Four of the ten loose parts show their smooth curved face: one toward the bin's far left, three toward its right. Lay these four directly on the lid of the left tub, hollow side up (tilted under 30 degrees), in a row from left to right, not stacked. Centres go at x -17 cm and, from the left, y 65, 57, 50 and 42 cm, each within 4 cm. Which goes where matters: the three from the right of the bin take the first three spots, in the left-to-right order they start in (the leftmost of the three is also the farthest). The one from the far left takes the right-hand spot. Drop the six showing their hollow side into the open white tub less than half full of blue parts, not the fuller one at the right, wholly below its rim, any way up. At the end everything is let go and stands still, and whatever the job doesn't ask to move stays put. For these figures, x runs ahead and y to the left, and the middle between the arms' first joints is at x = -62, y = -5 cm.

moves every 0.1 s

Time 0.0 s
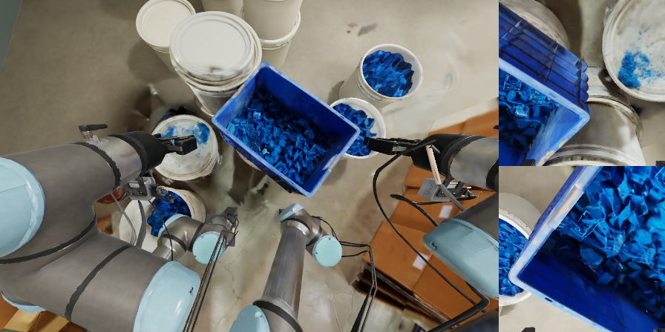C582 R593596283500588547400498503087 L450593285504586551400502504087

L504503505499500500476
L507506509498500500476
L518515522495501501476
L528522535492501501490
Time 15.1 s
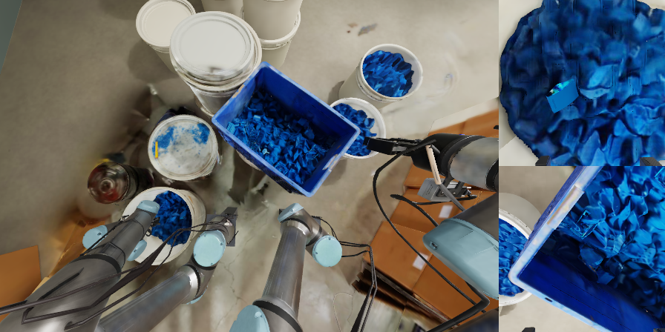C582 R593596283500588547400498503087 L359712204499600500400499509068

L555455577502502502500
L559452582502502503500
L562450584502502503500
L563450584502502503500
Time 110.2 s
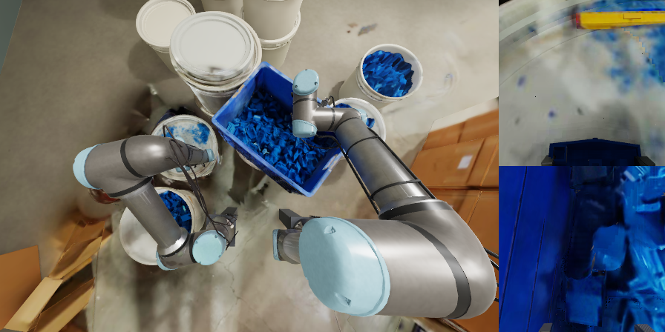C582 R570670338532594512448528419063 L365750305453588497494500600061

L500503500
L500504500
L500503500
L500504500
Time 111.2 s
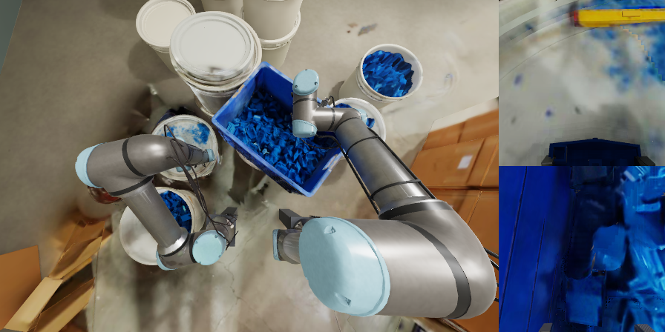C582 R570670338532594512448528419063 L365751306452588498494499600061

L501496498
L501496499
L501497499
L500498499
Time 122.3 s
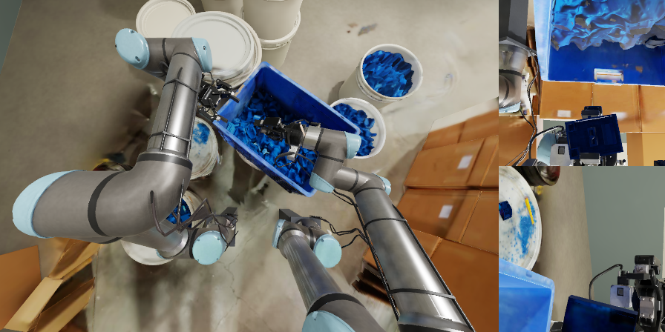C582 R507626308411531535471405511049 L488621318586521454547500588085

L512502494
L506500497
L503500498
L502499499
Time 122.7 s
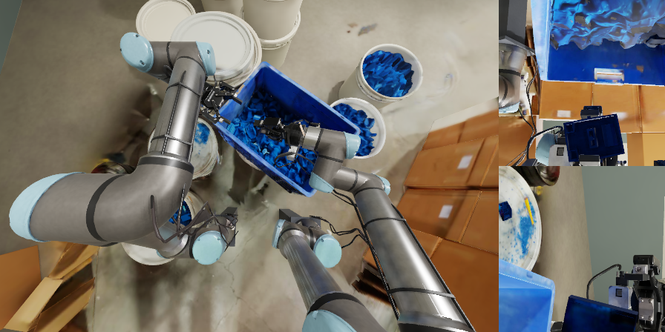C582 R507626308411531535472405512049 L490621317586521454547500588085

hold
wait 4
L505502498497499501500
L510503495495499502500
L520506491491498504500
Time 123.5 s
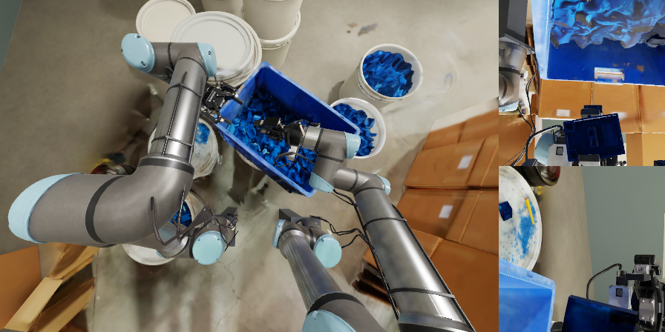C582 R507626308411531535471405512049 L492621316587521455546502589085

L528508487488497505500
L535510484487497505500
L540511481488497505500
L543512479491498504500
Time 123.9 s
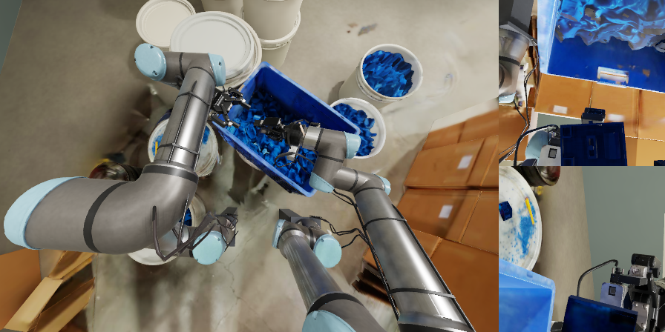C582 R507626308411531535471405512049 L499623313587520455544512589085

L545512477494498503500
L541510479496499502500
L536509481
L526506486
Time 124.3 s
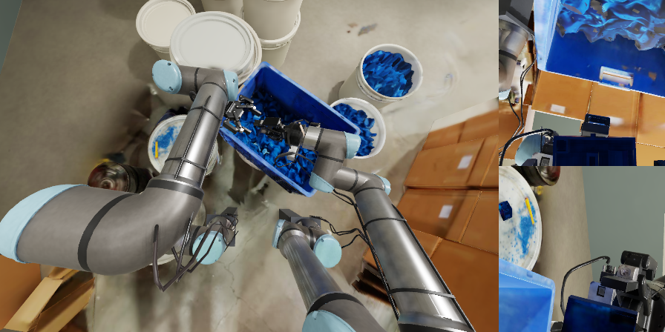C582 R507626308411531535471405512049 L509626308587520455542517589085

L516504491
L509502495
L504501497
L502501499
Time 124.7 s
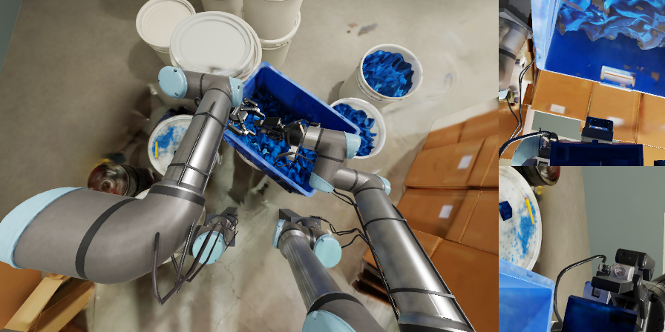C582 R507626308411531535471405512048 L512627306587520455542517589085

hold
L500500500500500500460
L500500500500500500460
L499500500500500500460
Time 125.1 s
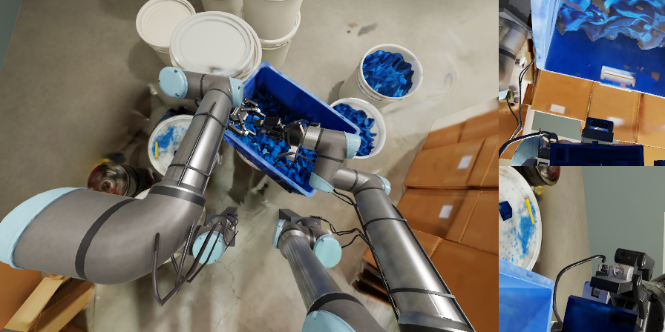C582 R507626308411531535471405512048 L513627306587520455542517589081

hold
L499500500500500500460
L499500500500500500460
L499500500500500500460
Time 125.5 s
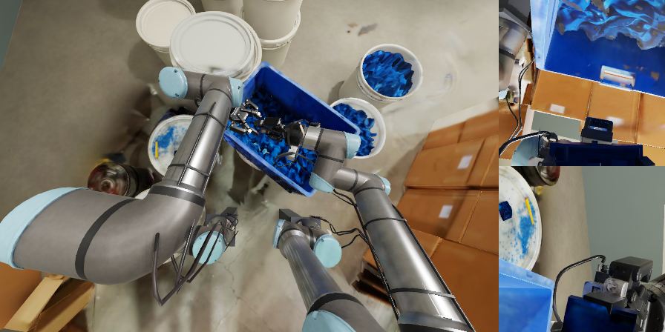C582 R507626308411531535471405512048 L512627306587520455542517589061

L499500500500500500460
R501500500500500500514 L499500500500500500460
R501500500500500500514
R501499500500500500514
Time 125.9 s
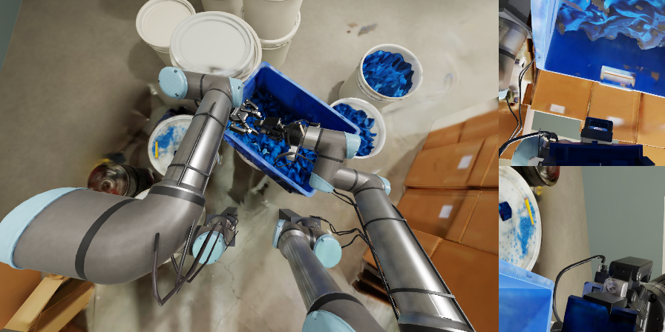C582 R507626308411531535472405512052 L512627306587520455542517589060

R501499500500500499514
R506497498500500499507 L493498504
R512496496 L487497507
R529491491499500498500 L469493517
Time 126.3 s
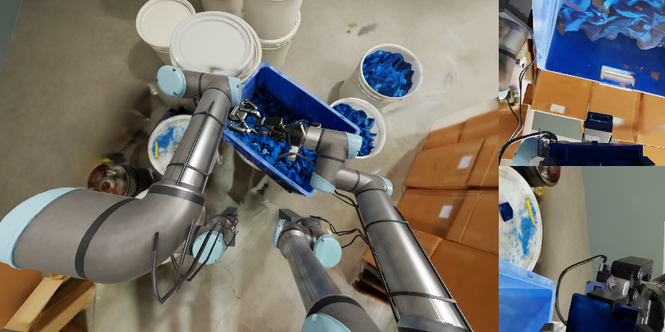C582 R508626307411531534471405512062 L511626306587520455542517589060

R545487486499501497500 L453490525
R564491490494503489500 L430490530501500503490
R577496494490505480500 L412490533502499505490
R583505502485506471500 L398497525503498511490
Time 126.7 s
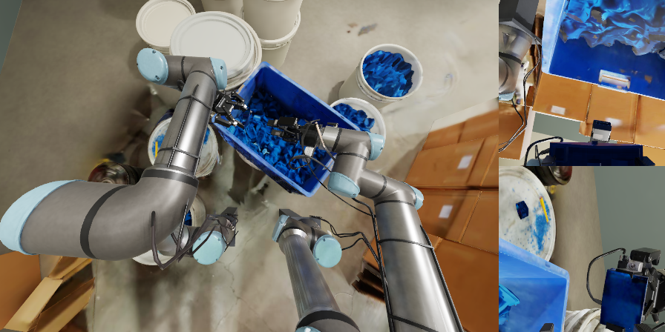C582 R519624305414537535466407515062 L499624312587521455542517589060

R585512508481507464500 L390504517505497516490
R585517514479508459500 L386513505506496521490
R584520518478509457500 L385520497507495525490
R584522522477510455500 L386525489508494528490
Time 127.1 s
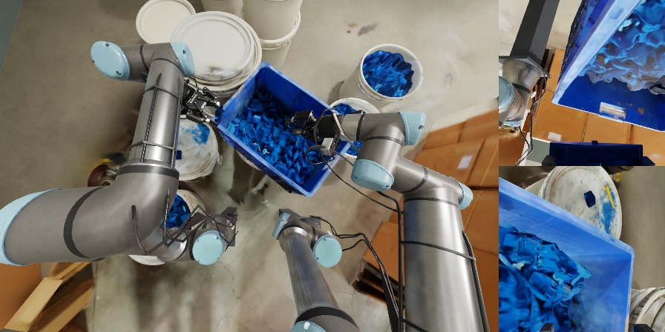C582 R541628308435569530439428533062 L470626315583537459537519591060

R583522524477511455500 L386527485509494530490
R582522526478511454500 L387529482509493531490
R582521526478511454500 L387530481509493532490
R582521526478510454500 L387530480509493532490
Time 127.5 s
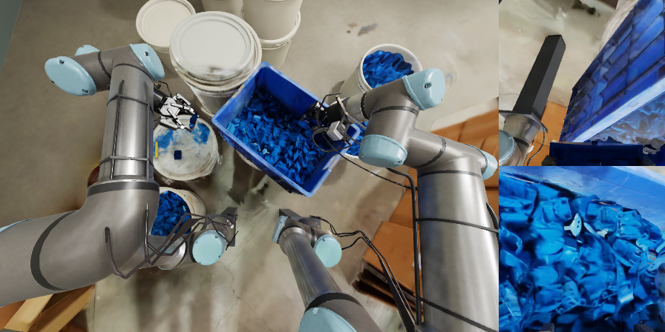C582 R561634314468593518422463550062 L442633311573559466527520594060

R582521526478510454500 L387530480509493532490
R581524525478510455500 L387530479509494532490
R581526524478510455500 L387530479509494532490
R580537522479509457500 L387530479509494531490
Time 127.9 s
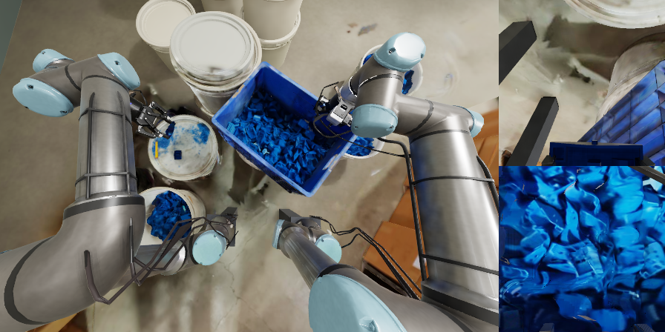C582 R580640319506600501420504560062 L415640306556579475517519597060

R579546519480508459500 L388531480510494531490
R570563512484506467500 L389536481510493531490
R562577506488505475500 L391542482509493531490
R549582500493503484500 L397554486509494530490
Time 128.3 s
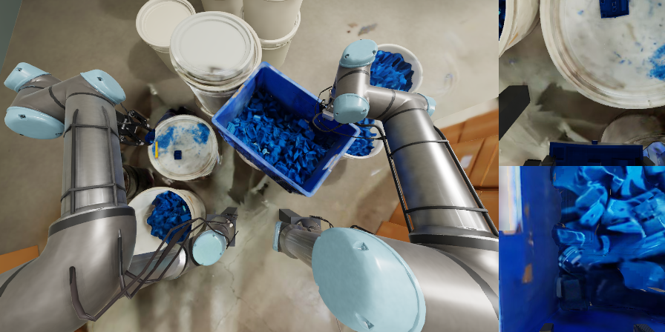C582 R597654323533593486429535561062 L389649302535592484507514599060

R539585494496502491500 L403564489508494529490
R529570493498501495500 L416578494508495526490
R520556493 L426590499507495523490
R513536495 L439601503506496520490
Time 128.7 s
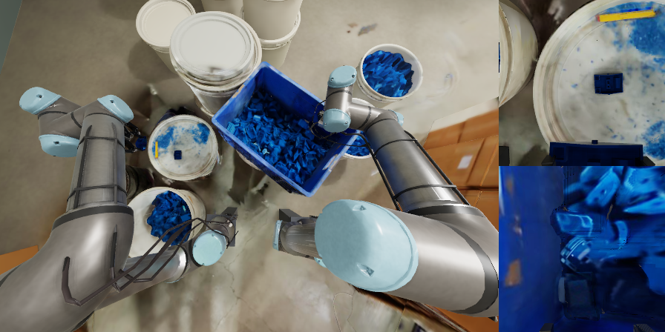C582 R605672322539591483432540561062 L368666300514599492501508600060

R508522496 L450608506505496518490
R504512498 L458612509504497516490
R502506499 L463615510504497515490
R501503499 L467617510504497513490
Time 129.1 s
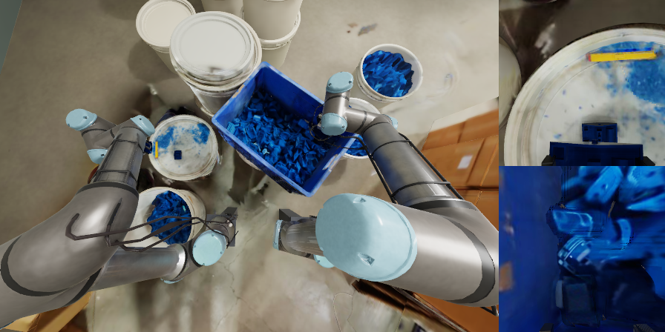C582 R606675321539591483432541561062 L356693302500600496497504600060

R501502500 L469618510504497513490
L473619509503497511490
L476620508503498510490
L483613505502498507490
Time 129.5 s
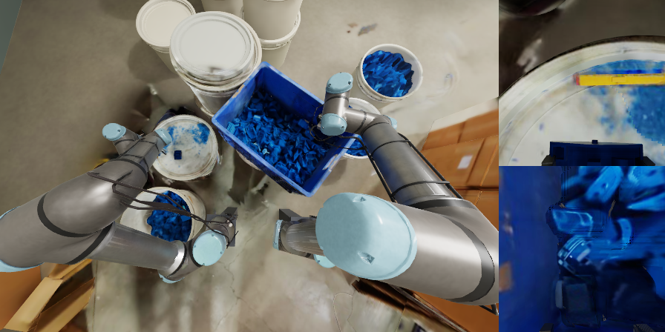C582 R607676321539590483432541561062 L349721305490600499495501600060

L490607503501499505490
L495586501
L498566501
L499543501
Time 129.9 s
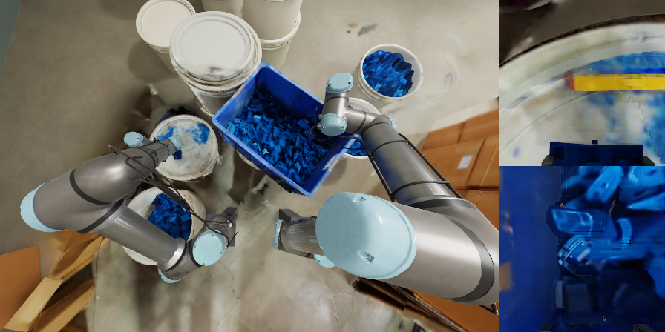C582 R607676321539590483432541561062 L347743305487599499494500600060

L500526501
L500514501
L500507501
L501503501
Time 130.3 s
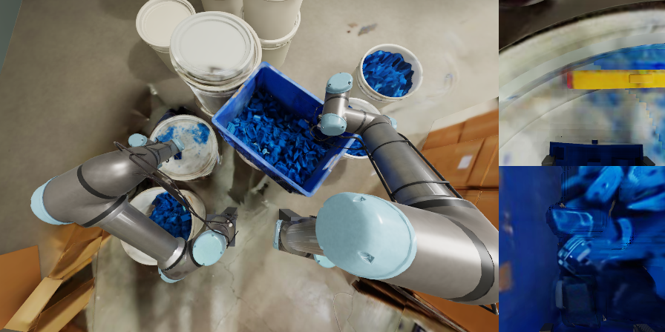C582 R607676321539590483432541561062 L347747305487599499494500600060

L501502501
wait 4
L500501500
L499502500
L499503500
L499503500
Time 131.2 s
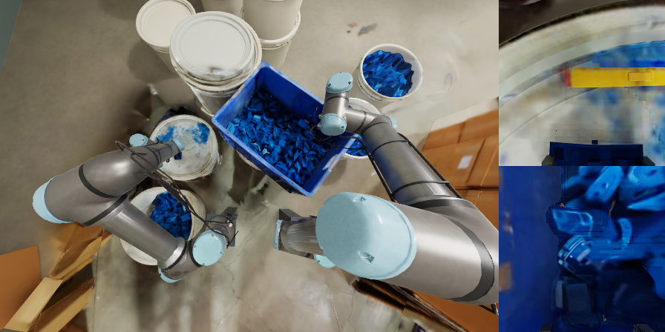C582 R607676321539590483432541561062 L347748306487599499494500600060

L500503500
L500503500
L500503499
L500504499
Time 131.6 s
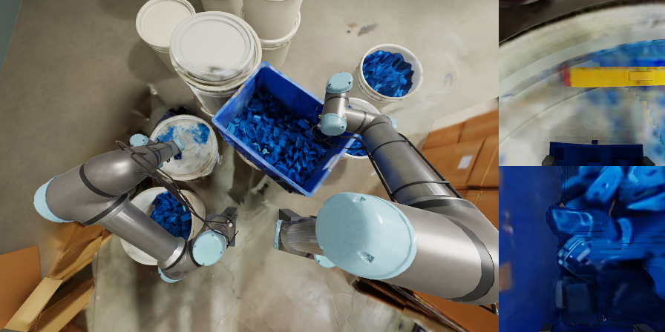C582 R607676321539590483432541561062 L347749306487599499494500600060

L500503500
L500500500
hold
hold
hold
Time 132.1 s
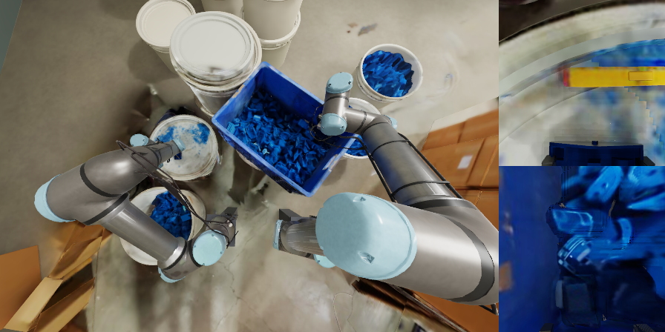C582 R607676321539590483432541561062 L347749306487599499494500600060

R503505499500500500479 L500498500500500500514
R506510498500500500479 L500498500500500500514
R514524494499500501479 L500498500500500500514
R520538491 L500498500500500500514
